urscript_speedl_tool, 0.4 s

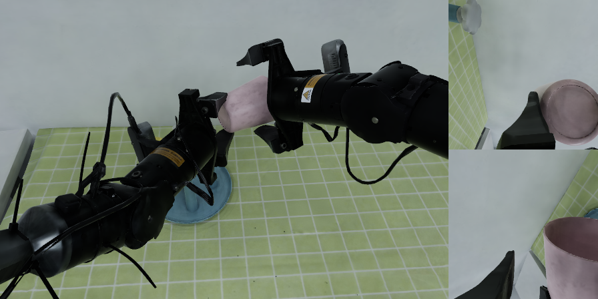R 41 312 391, -50 52 69, 25 85 -45, 100. L -13 331 371, 44 17 88, -14 -96 26, 57. Camera 575, -2 74 67, 100 2 0

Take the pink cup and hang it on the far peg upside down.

speedl(in_tool([0.000, 0.004, -0.167, 0.00, 0.00, 0.00]), a=5) # right
rq_move(0) # right
speedl(in_tool([0.005, 0.002, -0.001, 0.05, 0.01, 0.08]), a=5) # left
rq_move(213) # left
